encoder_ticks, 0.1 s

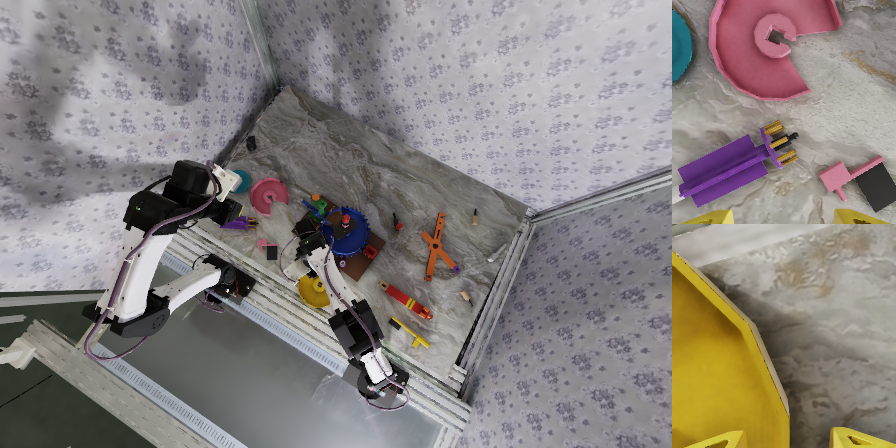R joints 58 128 98 -65 -23 -105, 159 74 24, -37 14 -92, 31 95 2, 27. L joints 4 63 79 -84 2 5, 208 320 252, 38 1 -92, 2 -100 0, 32. Camera 168 -44 942, 20 11 -97, 50 -87 0
2706,3500,3165,1306,1790,849,27,2093,2761,2948,1093,2067,2104,32

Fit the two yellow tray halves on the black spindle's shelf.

2705,3507,3169,1301,1785,847,27,2093,2761,2948,1093,2067,2104,31
